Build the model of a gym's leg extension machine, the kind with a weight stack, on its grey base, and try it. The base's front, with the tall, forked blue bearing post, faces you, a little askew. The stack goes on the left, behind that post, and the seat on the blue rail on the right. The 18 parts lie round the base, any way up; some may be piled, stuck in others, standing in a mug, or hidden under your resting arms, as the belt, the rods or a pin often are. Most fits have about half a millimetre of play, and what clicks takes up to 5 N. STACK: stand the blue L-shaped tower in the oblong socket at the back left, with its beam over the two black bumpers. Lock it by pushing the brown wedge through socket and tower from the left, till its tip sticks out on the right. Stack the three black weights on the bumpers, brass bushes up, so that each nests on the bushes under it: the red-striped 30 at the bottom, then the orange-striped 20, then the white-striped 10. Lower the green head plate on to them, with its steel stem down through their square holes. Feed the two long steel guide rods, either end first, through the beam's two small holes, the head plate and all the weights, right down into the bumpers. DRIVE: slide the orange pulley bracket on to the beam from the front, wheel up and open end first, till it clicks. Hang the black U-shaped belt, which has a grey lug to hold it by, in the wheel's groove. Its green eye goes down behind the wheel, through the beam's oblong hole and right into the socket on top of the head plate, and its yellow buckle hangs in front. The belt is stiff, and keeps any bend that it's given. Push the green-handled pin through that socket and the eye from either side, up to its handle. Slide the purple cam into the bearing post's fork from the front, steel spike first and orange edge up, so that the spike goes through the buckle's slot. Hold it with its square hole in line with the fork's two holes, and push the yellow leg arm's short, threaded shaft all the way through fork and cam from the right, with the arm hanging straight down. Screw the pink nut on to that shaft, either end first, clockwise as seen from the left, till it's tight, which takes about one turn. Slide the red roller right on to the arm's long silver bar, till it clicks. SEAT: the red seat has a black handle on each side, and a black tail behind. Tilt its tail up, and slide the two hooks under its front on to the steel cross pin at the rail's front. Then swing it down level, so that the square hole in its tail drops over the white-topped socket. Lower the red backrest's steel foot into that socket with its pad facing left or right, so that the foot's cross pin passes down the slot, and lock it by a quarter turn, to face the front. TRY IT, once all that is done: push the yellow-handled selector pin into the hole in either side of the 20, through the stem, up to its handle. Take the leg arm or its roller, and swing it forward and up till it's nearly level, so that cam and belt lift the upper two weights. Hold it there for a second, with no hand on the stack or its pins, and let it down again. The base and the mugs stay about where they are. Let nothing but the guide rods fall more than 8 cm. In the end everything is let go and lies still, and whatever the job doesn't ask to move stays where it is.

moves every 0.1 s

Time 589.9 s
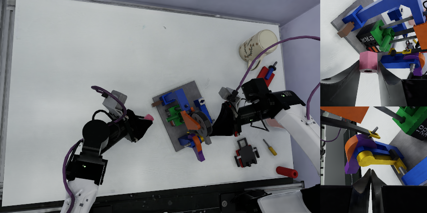C575 R572647245410534475512577562000 L524651257577530556554422467026

L535486472499515483490
L534484468498516482490
L529483473500515484490
L529484467498517484490
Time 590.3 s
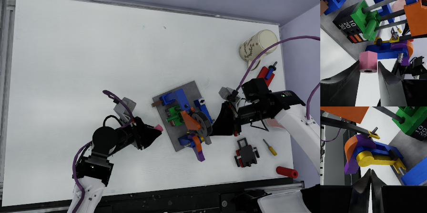C575 R572647245410534475512577562000 L531652249586524545540414469026

L527483464498517484490
L524484467499515486490
L523485465498516487490
L519484469499515488490
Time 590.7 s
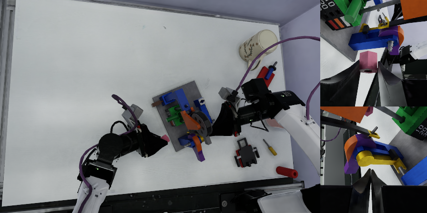C575 R572647245410534475512577562000 L537652240592518534528408471026

L517484470499514488490
L514486475500512490490
L516486482501510492490
L517485489503508493490
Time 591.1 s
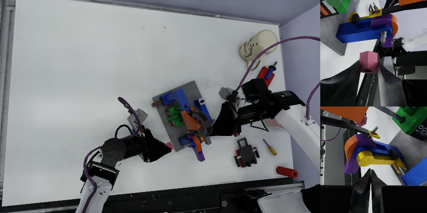C575 R572647245410534475512577562000 L540651235595514527521406475026

L519486491504507494490
L517486494504506494490
L516484499505505494490
L515482504506503494490
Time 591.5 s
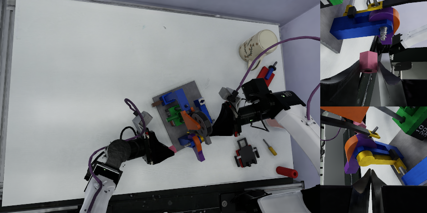C575 R572647245410535475512577562000 L543653232596514522519405477026

L516481507507503495490
L517480508508502495490
L515482506508502495490
L512485504506502495490
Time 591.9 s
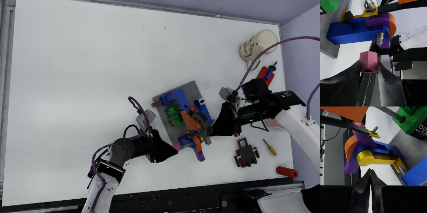C575 R572647245410535475512577562000 L545652234597513522519405476026

L510486503506502496490
L509484503506502495490
L509483503507502495490
L509483503507502495490
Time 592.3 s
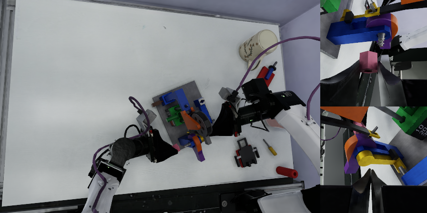C575 R572647245410535475512577562000 L546651234597513522518405476026

L508484503507502495490
L505488502505501497490
L502494501503501498490
L500498500
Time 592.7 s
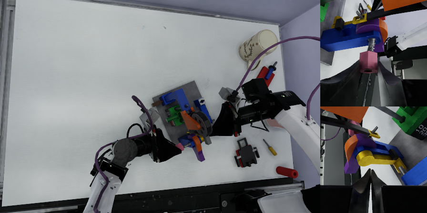C575 R572647245410535475512577562000 L548648235597509521515406470026

hold
hold
hold
hold
R496500498
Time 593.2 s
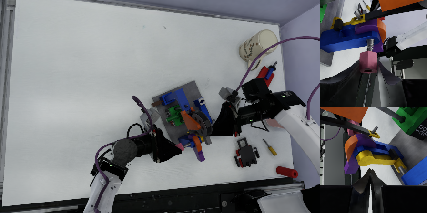C575 R572647245410535475512577562000 L548648235597508521514406470026

R493500497
R491500496
R491499498
R490499498
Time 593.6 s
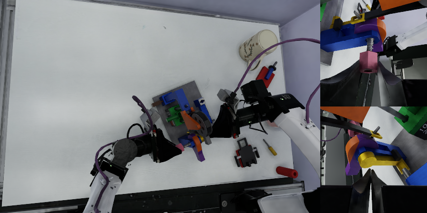C575 R570647243410535475513578561000 L548648234598508521514406470026

R490500499502499501500
R491500499
R491499499
R493498500
